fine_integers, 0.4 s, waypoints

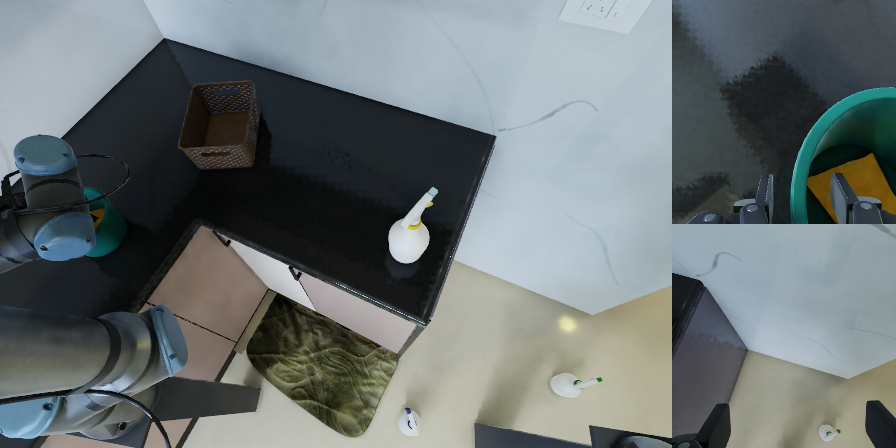R 379 -553 436, 47 -1 -88, 0 -100 1, 88. L 280 678 97, -18 48 -86, 84 53 12, 42. Camera 62 -2 771, 44 13 -89, 14 -99 -7
37865,-55325,43649,30406,-42,7574,8759,28036,67810,9691,-12671,-23852,-4902,4195

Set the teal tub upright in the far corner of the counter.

37866,-55325,43654,30406,-42,7575,8760,27974,67814,8830,-12669,-23853,-4900,47
